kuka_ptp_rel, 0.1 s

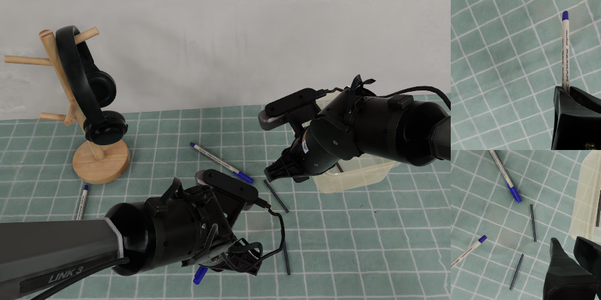R joints 35 110 -73 -10 35 18, 378 -69 128, 35 9 -93, 40 -92 6, 20. L joints -51 103 -53 22 36 -39, 254 71 90, 27 -2 -96, -45 -88 -11, 8. Camera 35 38 641, 60 2 -80, -1 -100 -4

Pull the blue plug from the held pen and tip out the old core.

R: PTP_REL {A1 1.38, A2 -1.39, A3 2.64, A4 -3.73, A5 0.15, A6 1.41}
R: GRIP(19.6)
L: PTP_REL {A1 1.04, A2 -0.91, A3 0.74, A4 -3.19, A5 0.61, A6 7.20}
L: GRIP(0.0)
